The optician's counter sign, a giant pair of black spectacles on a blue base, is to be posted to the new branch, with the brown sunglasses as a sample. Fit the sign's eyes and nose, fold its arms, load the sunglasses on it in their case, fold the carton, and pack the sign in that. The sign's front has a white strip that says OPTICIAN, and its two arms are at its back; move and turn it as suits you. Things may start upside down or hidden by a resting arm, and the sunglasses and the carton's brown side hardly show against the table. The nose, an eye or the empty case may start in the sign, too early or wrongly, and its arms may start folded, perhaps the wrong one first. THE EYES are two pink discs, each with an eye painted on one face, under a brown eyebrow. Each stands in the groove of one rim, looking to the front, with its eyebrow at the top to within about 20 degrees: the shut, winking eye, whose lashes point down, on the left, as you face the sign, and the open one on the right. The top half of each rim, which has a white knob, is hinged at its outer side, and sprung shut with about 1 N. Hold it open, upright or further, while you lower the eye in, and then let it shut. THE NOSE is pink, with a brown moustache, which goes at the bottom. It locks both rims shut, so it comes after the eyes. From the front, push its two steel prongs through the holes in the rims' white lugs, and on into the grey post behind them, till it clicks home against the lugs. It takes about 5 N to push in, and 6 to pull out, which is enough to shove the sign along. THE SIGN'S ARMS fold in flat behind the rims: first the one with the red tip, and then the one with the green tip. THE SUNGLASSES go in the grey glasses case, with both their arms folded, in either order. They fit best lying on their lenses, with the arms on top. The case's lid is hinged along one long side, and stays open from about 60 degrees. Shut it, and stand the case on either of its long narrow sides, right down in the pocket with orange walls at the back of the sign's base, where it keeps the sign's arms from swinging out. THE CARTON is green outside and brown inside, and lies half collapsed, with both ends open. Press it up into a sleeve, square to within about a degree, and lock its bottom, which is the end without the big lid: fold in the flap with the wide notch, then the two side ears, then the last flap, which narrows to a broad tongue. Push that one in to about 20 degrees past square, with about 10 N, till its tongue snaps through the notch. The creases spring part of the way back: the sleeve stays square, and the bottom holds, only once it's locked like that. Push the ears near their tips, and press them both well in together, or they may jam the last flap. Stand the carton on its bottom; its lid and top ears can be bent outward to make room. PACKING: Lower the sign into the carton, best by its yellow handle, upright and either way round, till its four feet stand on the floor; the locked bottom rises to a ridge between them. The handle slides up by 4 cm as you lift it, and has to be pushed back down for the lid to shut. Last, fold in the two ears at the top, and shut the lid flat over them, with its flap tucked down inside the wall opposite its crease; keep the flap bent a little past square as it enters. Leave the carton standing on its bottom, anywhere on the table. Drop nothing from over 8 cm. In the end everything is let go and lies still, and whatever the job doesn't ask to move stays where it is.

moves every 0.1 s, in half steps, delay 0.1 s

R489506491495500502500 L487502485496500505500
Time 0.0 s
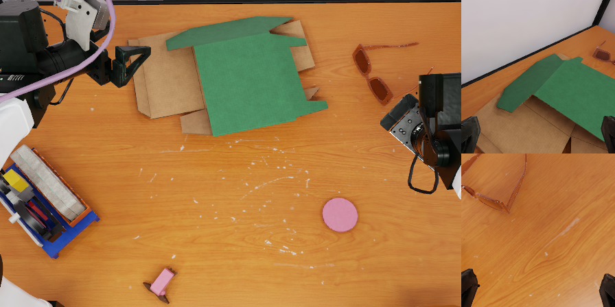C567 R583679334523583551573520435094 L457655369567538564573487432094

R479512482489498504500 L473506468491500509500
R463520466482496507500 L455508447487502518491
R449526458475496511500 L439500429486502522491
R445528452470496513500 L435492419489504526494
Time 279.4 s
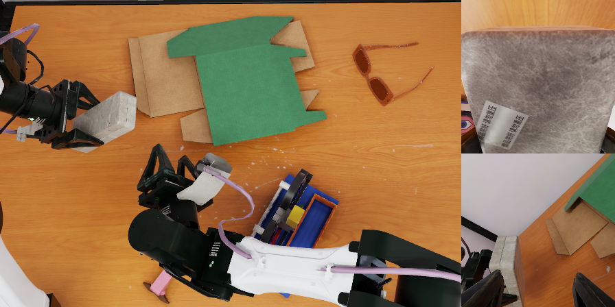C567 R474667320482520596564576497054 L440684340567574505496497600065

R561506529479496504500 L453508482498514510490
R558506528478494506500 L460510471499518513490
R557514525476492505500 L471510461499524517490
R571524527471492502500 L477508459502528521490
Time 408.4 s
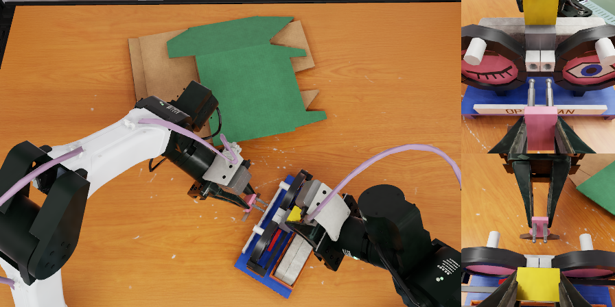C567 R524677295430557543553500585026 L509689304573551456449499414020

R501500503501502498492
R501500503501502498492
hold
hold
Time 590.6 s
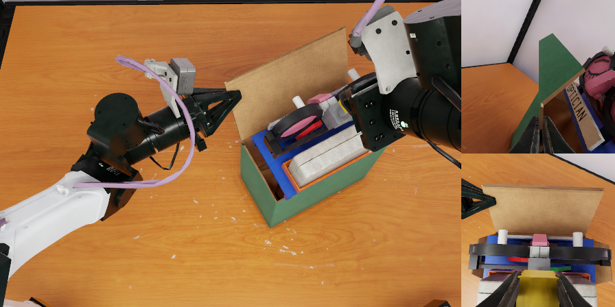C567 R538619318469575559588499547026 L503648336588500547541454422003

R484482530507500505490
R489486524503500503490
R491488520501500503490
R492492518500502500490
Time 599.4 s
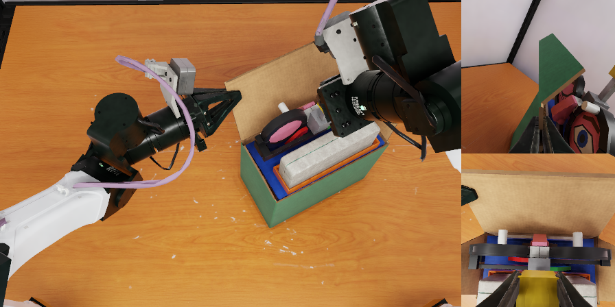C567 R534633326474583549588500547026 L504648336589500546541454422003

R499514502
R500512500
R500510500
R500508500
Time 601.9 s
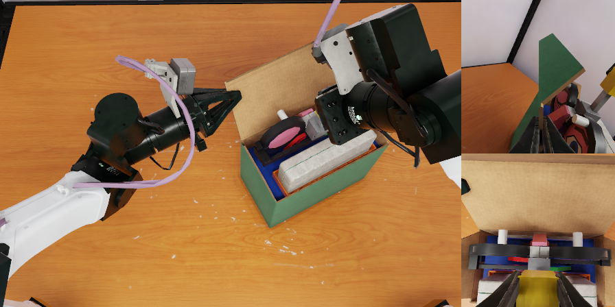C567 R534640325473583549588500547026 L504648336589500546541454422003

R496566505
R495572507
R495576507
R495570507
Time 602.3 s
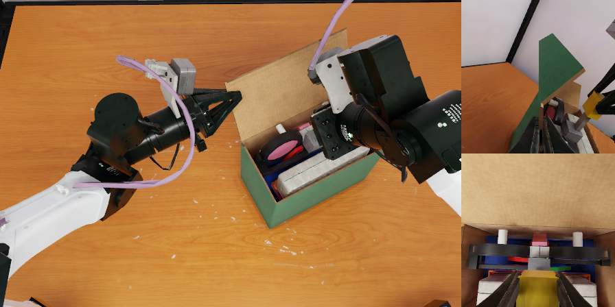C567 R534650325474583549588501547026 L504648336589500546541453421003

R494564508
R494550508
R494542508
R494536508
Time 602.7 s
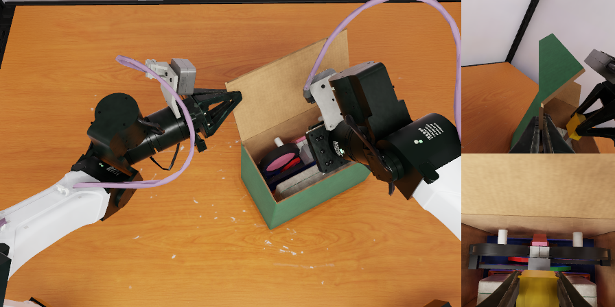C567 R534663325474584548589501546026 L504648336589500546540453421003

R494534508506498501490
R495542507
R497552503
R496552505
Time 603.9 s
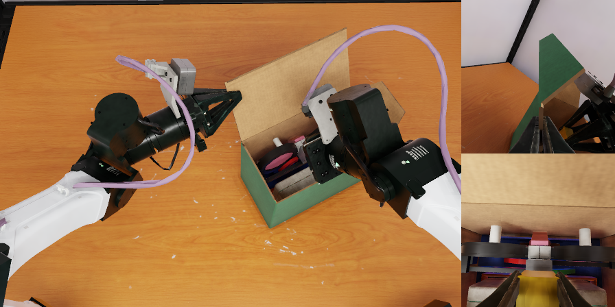C567 R534672326472580553589500547026 L504648336589500546541453421003

R495542502493500497490
R497538503493500497490
R497536503493500497490
R497534503493498495490
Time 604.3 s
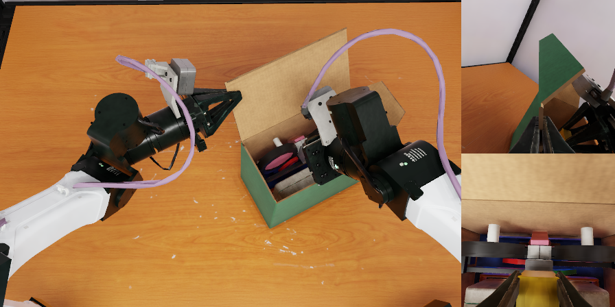C567 R534673326472580553589500547026 L504648336589500546541453421003

R495534502493498495490
R495534502493498495490
R495534502493500497490
R497534503493500497490
R497534503493500497490
R497534503493498495490
R495534502493498495490
R495534502493498495490
R495534502493500497490
R497534503493500497490
R497534503493500497490
R495534502493498495490
R495532502493498495490
R495534502493498495490
R497534503493500497490
R497532503493500497490
R497532503493500497490
R495534502493498495490
R495534502493498495490
R495538502493498495490
R497540503493500497490
R497542503493500497490
R497542503493500497490
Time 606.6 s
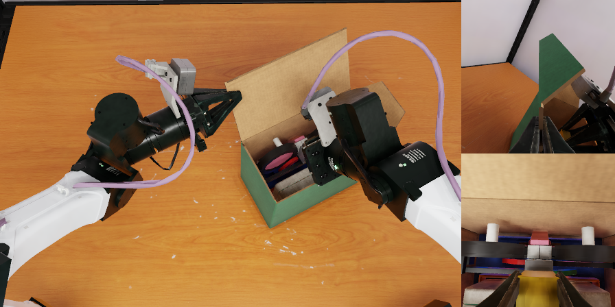C567 R534674326472580553589500547026 L504648336589500546541454421003

R495540502493498495490
R495540502493498495490
R495538502493498495490
R497538503493500497490
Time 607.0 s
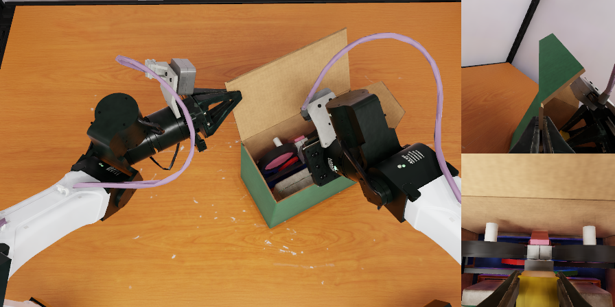C567 R534675326472580553589500547026 L504648336589500546541454421003

R497538503491500496490
R497536501491500496490
R496536500492498494490
R496538500492498494490
R496538500492498494490
R497538501491500496490
R497536501491500496490
R497536501491500496490
R496538500492498494490
R496536500492498494490
R496536500492498494490
R497538501491500496490
R497538501491500496490
R497540501491500496490
R496544500492498494490
R496544500492498494490
R496544500492498494490
R497544501491500496490
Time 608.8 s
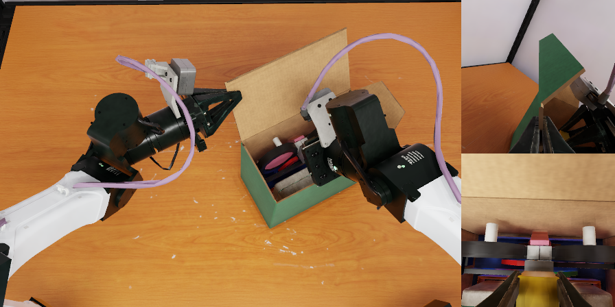C567 R534675326472580554589500547026 L504648336589500546541454421003

R497544501491500496490
R498544499492500494490
R499544497490498493490
R500544496488500493490
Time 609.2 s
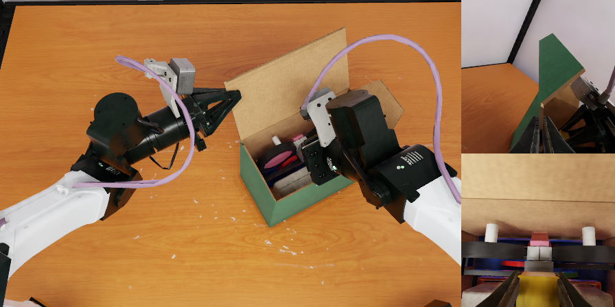C567 R534675327471579555588500547026 L503648336589500546541454421003

R502544496488500493490
R500544496488500493490
R502544496488500493490
R502544495488500493490
R502544496488500493490
R502544496488500493490
R502544495488500493490
R502544495488500493490
R500500500500500500490
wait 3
R498502499500500500519
R498502499500500500520
R500502500500500500519
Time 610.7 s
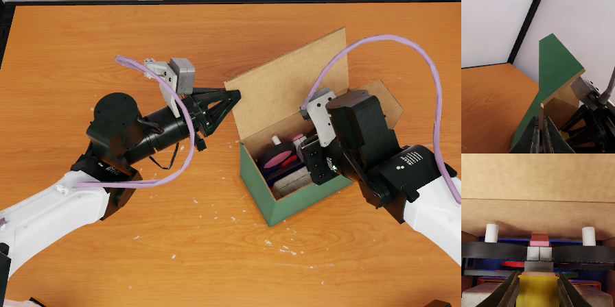C567 R533674328470577557588500547035 L503648336588500547541454421003

R508520486490500493500
R513536475483500490500
R516544470479500488500
R517544471477500488500
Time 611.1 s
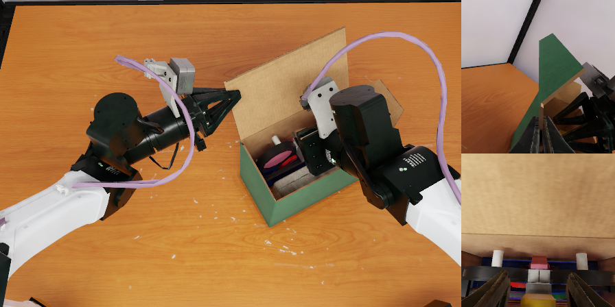C567 R531669331467571563588500547045 L503648336588500547541454421003

R520534465477500488500
R521520461477500488500
R518492449477500488500
R515468441475500487500
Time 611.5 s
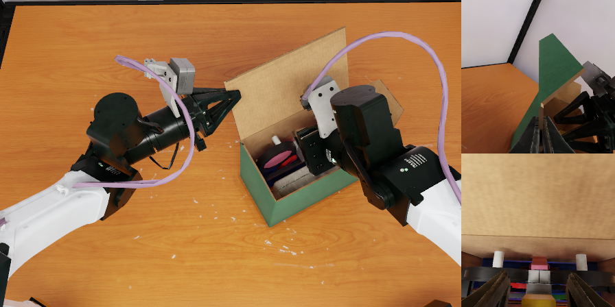C567 R531669331467570563588500547045 L503648336588500547541454421003

R492448429477500488485
R470448415475500487485
R452460402472502483475
R451470404471508481485
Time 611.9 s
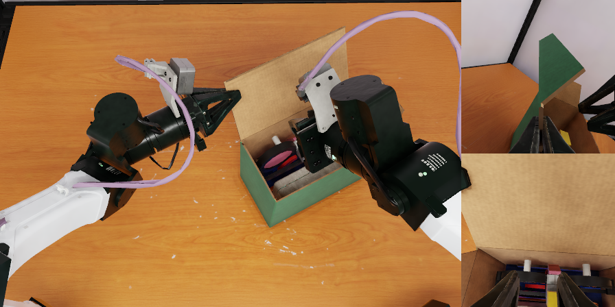C567 R527653327462566565587502550031 L503648336588500547541454422003

R457494413470512478483
R467526431470516474492
R490556449470516469495
R500568461473516468500
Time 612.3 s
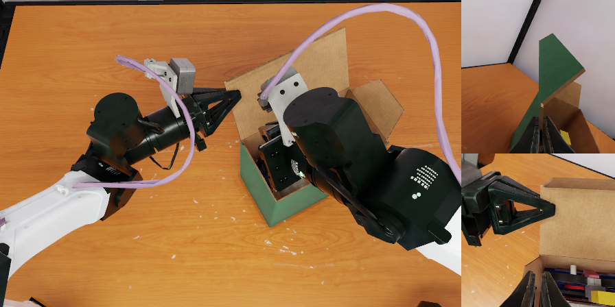C567 R510639315456565562585506553007 L503648336588500547541454422003

R505564465478514471500
R501558468481512474500
R502556470481510474500
R508554477484510473500
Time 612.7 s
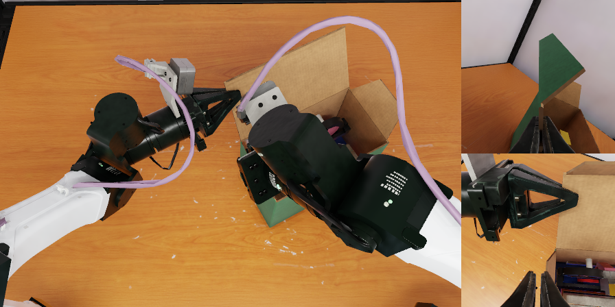C567 R505642311459568561586507551007 L503648336588500547541454422003

R517552481484510473500
R520552480484508471493
R518550479484508471493
R516552479486506472500
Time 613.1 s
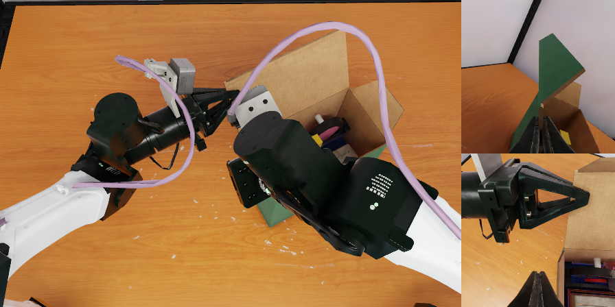C567 R503642310459568561587508550000 L503648336588500547541454422003

R514554478484506471500
R516554479486506472500
R521554483486506472500
R524552485487506470500
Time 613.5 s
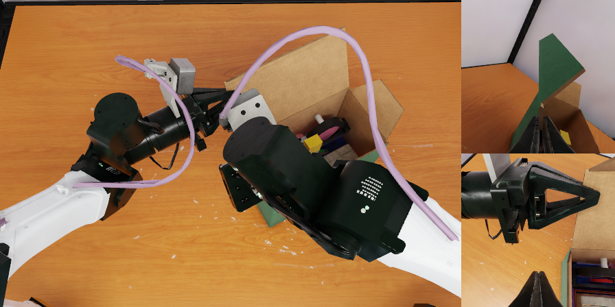C567 R501642309459568560586508550000 L503648336588500547541454422003

R528550486486506472500
R529550489487506470500
R528550486486506472500
R528550486487506470500
R528548486487506470500
R528548486487506470500
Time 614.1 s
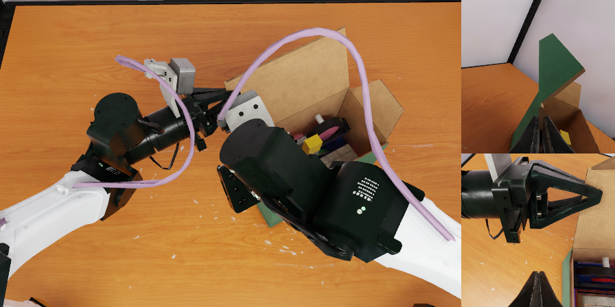C567 R500643309459569560587508549000 L503648336588500547541454422003

R530550487487504470500
R531550485487504470500
R531552485487504470500
R531552485487504470500
R531552485487504470500
R531552485487504470500
R532552486487504470500
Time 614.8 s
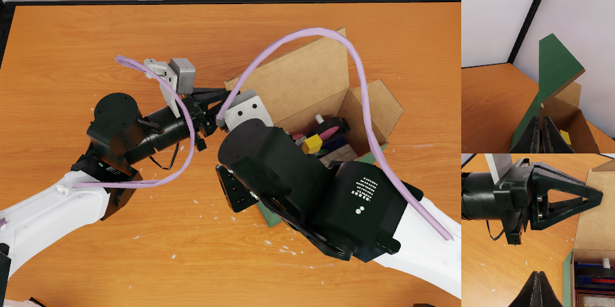C567 R500642309459568561587508549000 L503648336588500547541454422003

R531548485486504472500
R531540485486504476500
R528530486489504480500
R528526486491502481500
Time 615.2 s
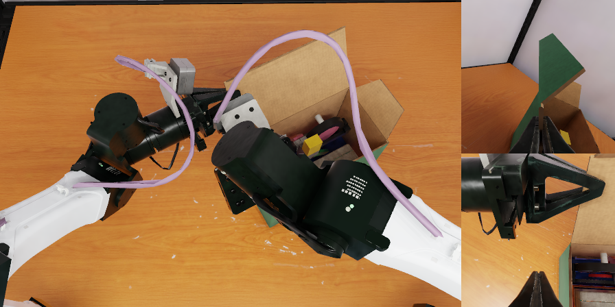C567 R500645309463571560588505548000 L503648336588500547541454422003

R526526485491502481500
R526528485491502481500
R526528485491502481500
R525528487490502483500
R525528487490502483500
R525528487490502483500
R525528487490502483500
R525528487490502483500
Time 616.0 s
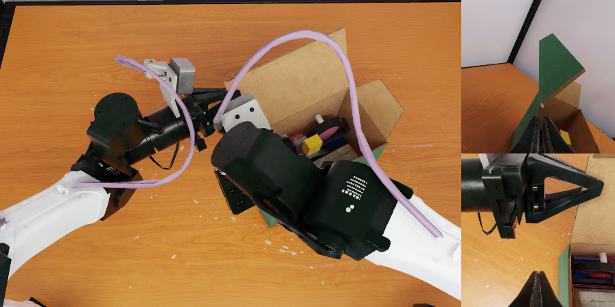C567 R501645309464571560588505548000 L503648336588500547541454422003

R525526487490502483500
R523522488491502485500
R517516490494500489500
R514512493495500491500
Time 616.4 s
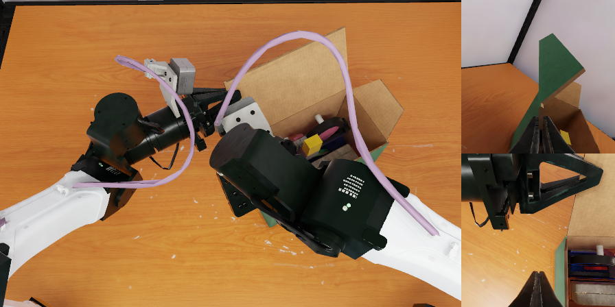C567 R502647308467574558588502547000 L503648336588500547541454422003

R511510494497500492500
R511510494497500492500
R511508494497500492500
R511508494497500492500
R511508494496500494500
R511510494496500494500
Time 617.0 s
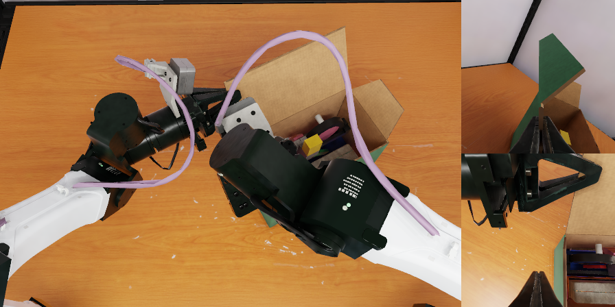C567 R503648308468575558588502547000 L503648336588500547541454422003

R511510494496500494500
R511510494496500494500
R511510494496500494500
R511510494496500494500
R510508493496500494500
R509506495
R506504496
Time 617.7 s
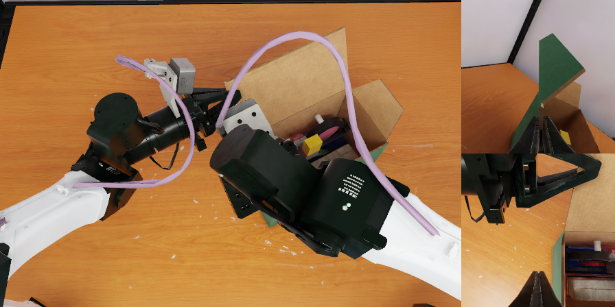C567 R503648307469576557588501547000 L503648336588500547541454422003

R504500500
hold
hold
hold
